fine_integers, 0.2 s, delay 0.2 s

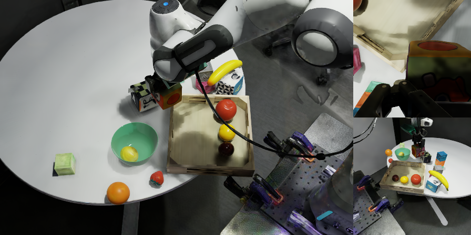R 609 50 171, 2 -1 -100, 24 97 0, 69. Camera 85 590 1110, 37 -42 -83, -75 -66 0
60901,5045,17098,3711,30970,-76,6869

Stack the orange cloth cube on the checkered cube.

68572,5008,16857,4634,31115,78,2894
